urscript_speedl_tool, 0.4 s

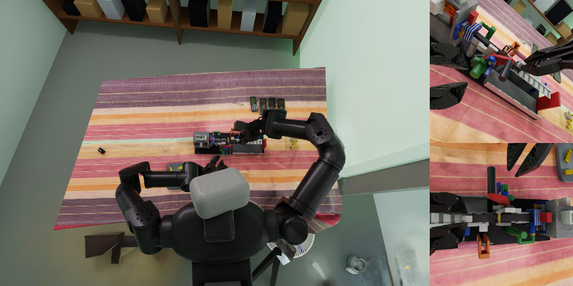R 130 1174 380, -37 93 1, 2 0 100, 12. L 14 1194 269, 36 67 65, 54 42 -73, 21. Camera 1286, -1 96 30, 100 2 0

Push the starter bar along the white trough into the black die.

speedl(in_tool([0.011, 0.000, 0.004, 0.00, 0.00, 0.00]), a=5) # right
rq_move(255) # right
speedl(in_tool([0.000, 0.000, 0.000, 0.00, 0.00, 0.00]), a=5) # left
rq_move(193) # left
